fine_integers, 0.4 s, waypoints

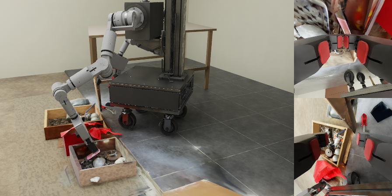R 466 -52 260, 42 26 -87, -53 -70 -47, 106. L 185 625 70, -16 -40 -90, 67 -72 20, 11. Base. Camera -612 1913 949, 31 -89 -34, -94 -33 0
46589,-5186,26016,-25395,9204,-4473,10600,18476,62456,6985,26092,9703,-4163,1063,0,0,0

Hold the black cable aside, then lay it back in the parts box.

46589,-5187,26015,-25412,9211,-4472,10600,18685,62251,8477,26088,9672,-4151,3218,-1,-1,2
